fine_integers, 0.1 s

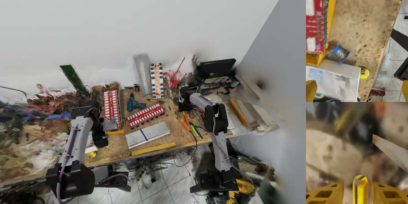R 490 -175 13, 18 0 -98, 4 -100 0, 30. L 194 344 185, 5 0 -100, -92 -40 -4, 94. Camera -103 52 866, 62 2 -78, 2 -100 0
48953,-17488,1280,-31286,-560,-2764,2964,19356,34397,18499,-26064,17104,-671,9376

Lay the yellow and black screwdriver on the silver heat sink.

48953,-17488,1280,-31286,-560,-2764,3008,19352,34398,18471,-26048,17124,-676,9378
